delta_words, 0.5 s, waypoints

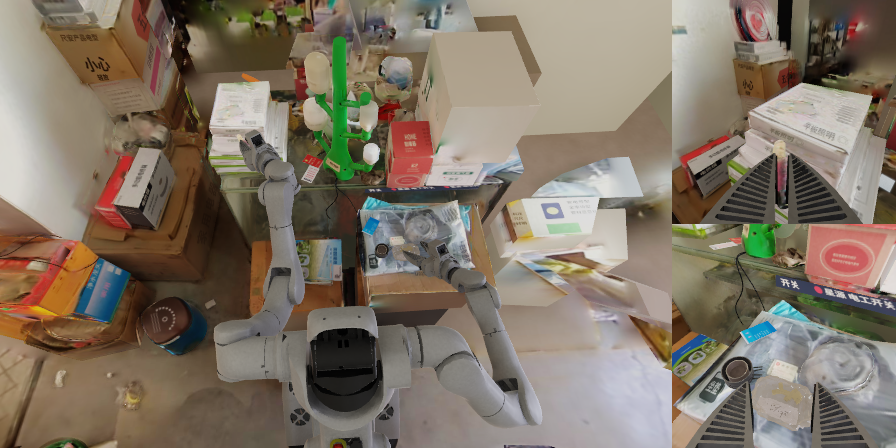R 285 1308 589, -36 66 66, 88 0 47, 69. L -322 1041 877, -51 42 75, 83 0 56, 11. Camera 1303, 0 88 47, 100 1 0

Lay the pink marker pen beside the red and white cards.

R left 27 down 5 away 32 ccw 9 close 15 L right 62 down 53 near 21 cw 6 close 5
